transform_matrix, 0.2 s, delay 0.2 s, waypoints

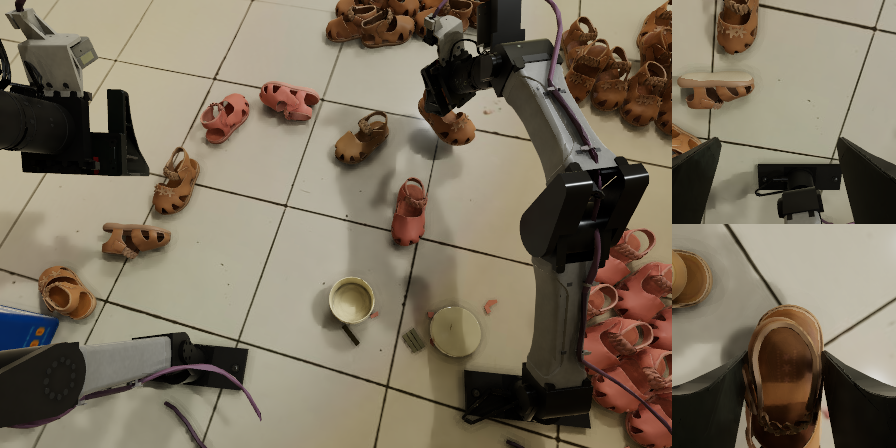R 578 -141 97, 48 48 -74, 72 -70 1, 53. L 268 356 303, 45 -1 -89, 1 -100 1, 87. Camera 57 0 707, 34 8 -94, 9 -99 -5
right matrix: 0.511 0.716 0.476 0.578 0.534 -0.698 0.477 -0.141 0.673 0.010 -0.739 0.097; gripper: 0.053
left matrix: 0.891 0.007 0.454 0.268 0.012 -1.000 -0.007 0.356 0.454 0.012 -0.891 0.303; gripper: 0.087

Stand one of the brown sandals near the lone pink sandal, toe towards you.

right matrix: 0.632 0.560 0.536 0.529 0.411 -0.828 0.380 -0.088 0.657 -0.020 -0.754 0.154; gripper: 0.047
left matrix: 0.890 0.007 0.456 0.268 0.012 -1.000 -0.007 0.356 0.456 0.011 -0.890 0.303
